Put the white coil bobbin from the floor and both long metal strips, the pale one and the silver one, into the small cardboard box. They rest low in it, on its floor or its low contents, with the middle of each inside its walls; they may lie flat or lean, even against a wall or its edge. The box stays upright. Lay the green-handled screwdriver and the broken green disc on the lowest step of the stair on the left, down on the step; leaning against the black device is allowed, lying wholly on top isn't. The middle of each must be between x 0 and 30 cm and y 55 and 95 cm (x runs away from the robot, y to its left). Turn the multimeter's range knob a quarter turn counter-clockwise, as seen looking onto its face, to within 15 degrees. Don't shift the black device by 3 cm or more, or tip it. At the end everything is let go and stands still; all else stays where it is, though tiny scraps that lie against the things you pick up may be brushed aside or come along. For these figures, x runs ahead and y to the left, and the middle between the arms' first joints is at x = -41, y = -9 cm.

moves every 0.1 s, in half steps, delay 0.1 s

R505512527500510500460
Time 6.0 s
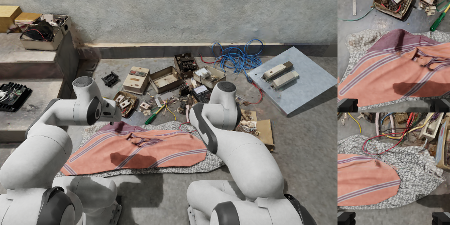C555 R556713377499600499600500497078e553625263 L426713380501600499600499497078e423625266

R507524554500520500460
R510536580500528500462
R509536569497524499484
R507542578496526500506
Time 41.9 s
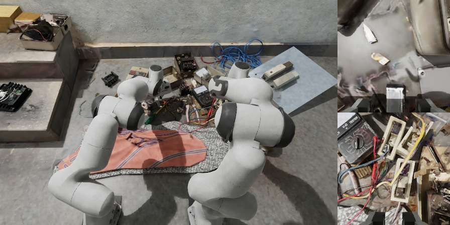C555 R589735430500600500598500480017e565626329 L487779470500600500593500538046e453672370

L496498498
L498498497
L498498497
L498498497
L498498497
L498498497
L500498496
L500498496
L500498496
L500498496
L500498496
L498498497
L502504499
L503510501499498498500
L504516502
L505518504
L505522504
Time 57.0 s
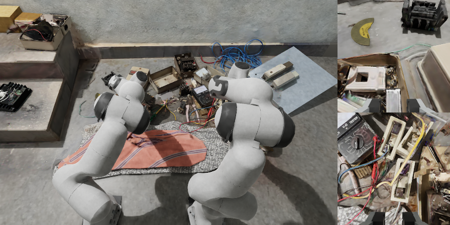C555 R589735430500600500598500480017e565626329 L436772473457587524549500587028e460664363

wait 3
L503480498497502495500
L507462496493502488500
L532462479486502476530
L557466459477502465530
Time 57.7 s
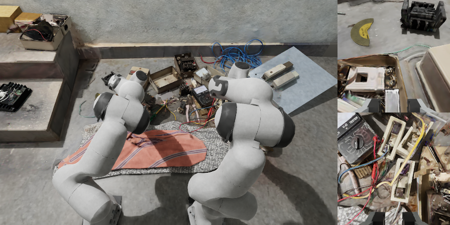C555 R589735430500600500598500480017e565626329 L437771473457587524549499587028e460664362

L551476460479504468517
L559490451481504472500
L564502443482504474500
L574512437482504474500
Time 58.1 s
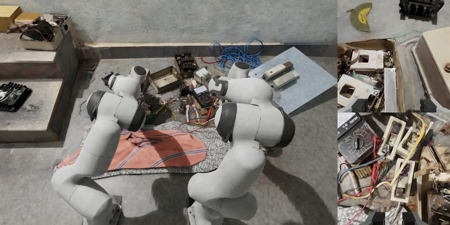C555 R589735430500600500598500480017e565626329 L444768470469594518549499587057e455659361

L561508445485504479500
L553508452484504477500
L545506459484504477500
L541506464484504477500
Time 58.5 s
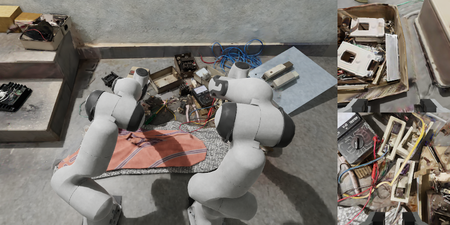C555 R589735430500600500598500480017e565626329 L454772464480597511549500587057e454657361

L537504469485504479500
L532500472487504482500
L523494480489504486500
L517496485490504487500
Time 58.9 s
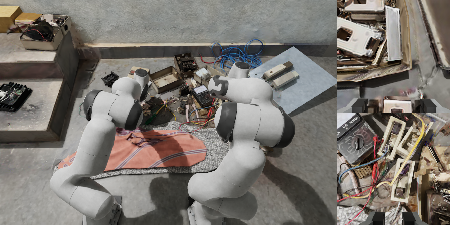C555 R589735430500600500598500480017e565626329 L459774460489599506549500587057e453657361

L513498490492504486500
L513502495491504485500
L512504497491504485500
L513506502491504485500
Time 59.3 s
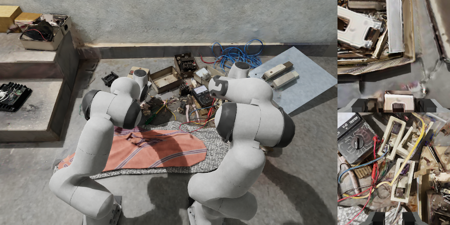C555 R589735430500600500598500480017e565626329 L461776459494600504549500587057e451657362

L512506505492504486500
L510502506494504490500
L510502506494504494500
L510500506495504496500
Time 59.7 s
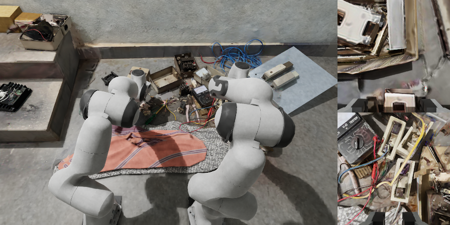C555 R589735430500600500598500480017e565626329 L461777459498600501549500587057e449657363

L510498506495506496500
L509498504497504495500
L508498505497504495500
L505498504
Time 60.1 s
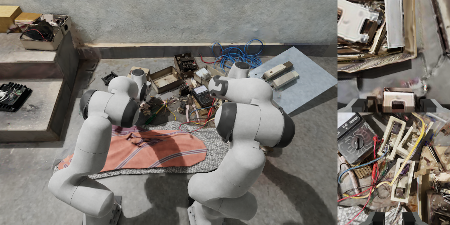C555 R589735430500600500598500480017e565626329 L462777459499600500549500587057e449657364

L502498503
hold
hold
hold
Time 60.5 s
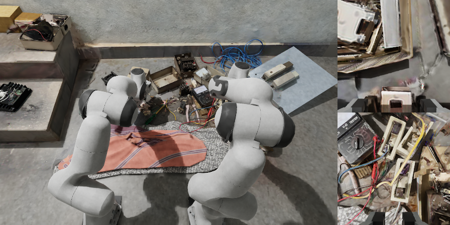C555 R589735430500600500598500480017e565626329 L462777459501600499550500586057e448658364

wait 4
L498502504501502502500
L494506510502504503500
L494514510
L495518508
L494522506
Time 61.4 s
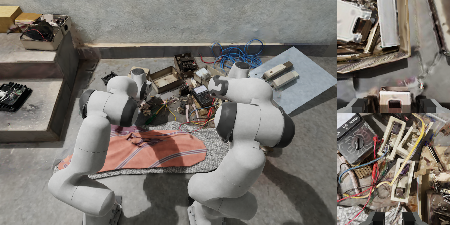C555 R589735430500600500598500480017e565626329 L463777460501600499551500586057e448658365

L494518506
L495518508
L496518509
L496518509
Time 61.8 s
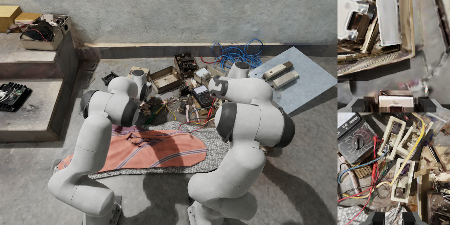C555 R589735430500600500598500480017e565626329 L462780459500600498552502586057e448660366

L496514509
L496510509
L496506509
L496502509
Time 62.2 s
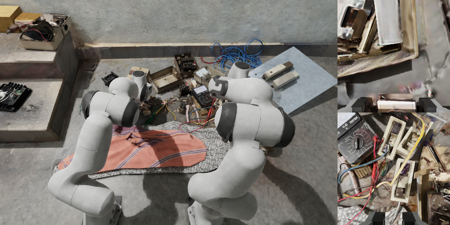C555 R589735430500600500598500480017e565626329 L462782459500600498552502586057e448662366

L497502507
L498500504
hold
hold
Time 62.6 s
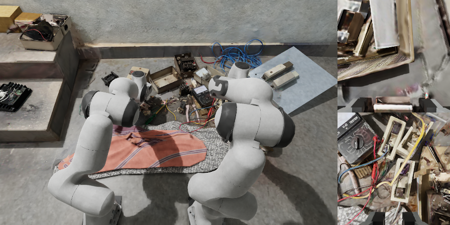C555 R589735430500600500598500480017e565626329 L462783461500600500552500586057e448662367

hold
hold
L499500498500500500495
L499500498500500500495
L498500497500500500491
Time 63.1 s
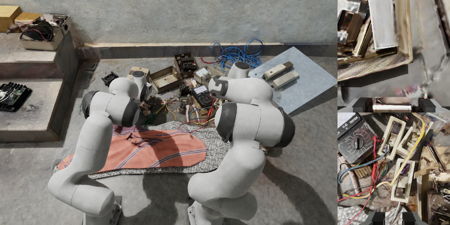C555 R589735430500600500598500480017e565626329 L462783461500600500552500586051e448662367

L498500497500500500491
L498500497500500500491
L498500497500500500491
L498500497500500500495
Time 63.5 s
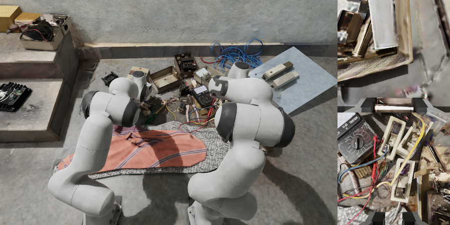C555 R589735430500600500598500480017e565626329 L462783461500600500552500586040e448662367

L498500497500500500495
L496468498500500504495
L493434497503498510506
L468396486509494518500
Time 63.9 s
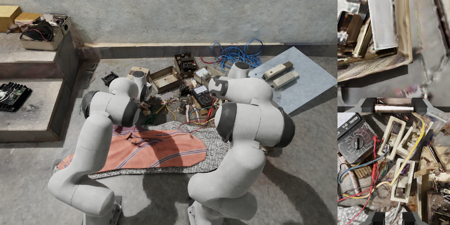C555 R589735430500600500598500480017e565626329 L462782461499600501553500585040e448661366

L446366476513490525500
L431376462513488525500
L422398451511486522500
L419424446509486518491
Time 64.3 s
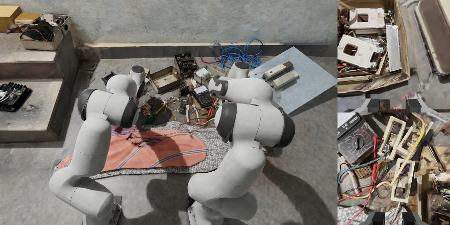C555 R589735430500600500598500480017e565626329 L455769462489599506552500585030e449654361

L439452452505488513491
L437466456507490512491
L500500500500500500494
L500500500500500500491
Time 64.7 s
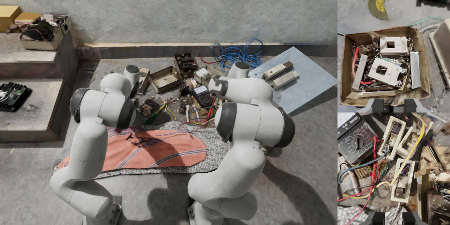C555 R589735430500600500598500480017e565626329 L443761456481598509550501587014e447645354

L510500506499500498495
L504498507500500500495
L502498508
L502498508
